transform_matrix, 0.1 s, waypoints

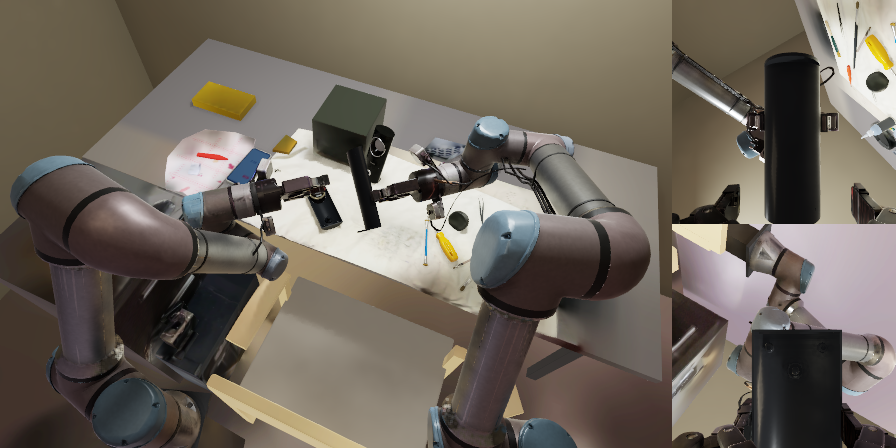R 487 -35 301, -37 93 1, -46 -19 87, 71. L 501 65 327, 35 -94 2, 48 16 -87, 88. Camera -85 6 1045, 55 3 -83, 9 -100 2
right matrix: -0.807 -0.457 -0.373 0.487 -0.322 -0.189 0.928 -0.035 -0.495 0.869 0.006 0.301; gripper: 0.071
left matrix: -0.806 0.475 0.352 0.501 -0.315 0.157 -0.936 0.065 -0.500 -0.866 0.023 0.327; gripper: 0.088

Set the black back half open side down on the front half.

right matrix: -0.806 -0.459 -0.374 0.487 -0.325 -0.186 0.927 -0.035 -0.495 0.869 0.001 0.300; gripper: 0.031
left matrix: -0.807 0.472 0.355 0.503 -0.320 0.157 -0.934 0.016 -0.497 -0.867 0.024 0.319
